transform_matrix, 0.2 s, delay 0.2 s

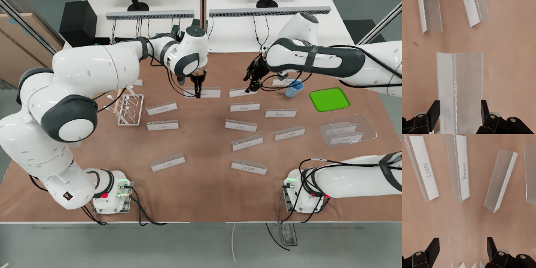R 464 -208 268, 0 31 -95, -100 -3 -1, 69. L 470 41 207, 0 1 -100, 100 -1 0, 61. Camera -53 22 936, 35 1 -94, -1 -100 -1
right matrix: 0.027 -1.000 -0.003 0.464 -0.951 -0.026 0.309 -0.208 -0.309 -0.006 -0.951 0.268; gripper: 0.069
left matrix: 0.006 1.000 -0.002 0.470 1.000 -0.006 0.007 0.041 0.007 -0.002 -1.000 0.207; gripper: 0.061

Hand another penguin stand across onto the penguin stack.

right matrix: -0.007 -1.000 -0.003 0.473 -0.953 0.005 0.304 -0.127 -0.304 0.005 -0.953 0.270; gripper: 0.070
left matrix: 0.009 1.000 0.000 0.468 1.000 -0.009 0.007 0.041 0.007 0.000 -1.000 0.207; gripper: 0.020
